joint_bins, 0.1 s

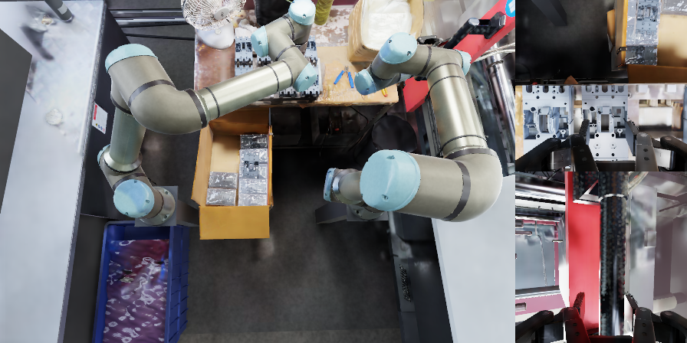R joints 78 -100 117 -17 -214 -179, 422 -599 379, 38 -93 0, 93 38 0, 48. L joints 31 -56 71 -105 -90 -58, 484 -123 159, 0 0 -100, 0 100 0, 45. Camera -143 21 1109, 24 -1 -97, -3 -100 0

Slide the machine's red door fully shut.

128 127 129 128 131 128 138 128 128 126 130 128 128 132
